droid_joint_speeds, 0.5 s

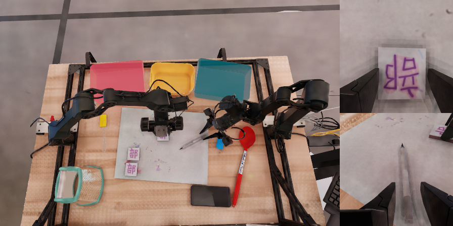R joints -18 97 13 44 -38 -27, -5 -148 39, -39 78 -50, 90 44 0, 24. L joints 11 135 101 -61 22 101, 15 32 21, -38 0 -92, 0 100 0, 50. Camera -220 -9 972, 33 1 -94, -3 -100 -2

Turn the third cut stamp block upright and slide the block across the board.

[0.00, 0.00, 0.00, 0.00, 0.00, 0.00, 0.70, 0.12, -0.57, -0.95, 0.33, -0.01, 0.13, 0.39]
